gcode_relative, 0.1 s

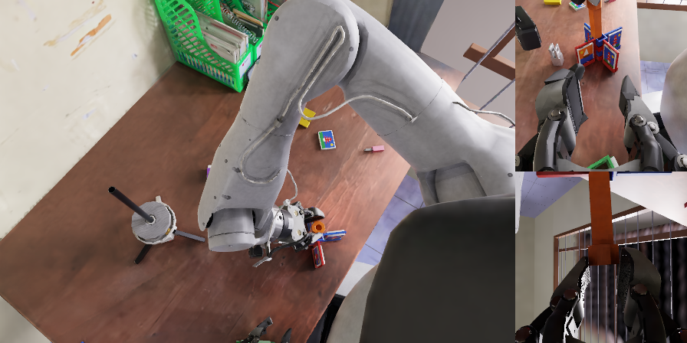R 161 -203 168, -64 -31 -70, 44 -90 0, 28. L 178 14 184, -17 -96 -22, -99 17 2, 31. Camera 229 -14 903, 12 -34 -93, -94 -34 0

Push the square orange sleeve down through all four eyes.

T1 G91 G1 X-0.8 Y-1.3 Z-0.7 A-0.1 B-0.5 C0.0 S0.0
T2 G91 G1 X0.0 Y0.0 Z0.0 A0.0 B0.0 C0.0 S31.9
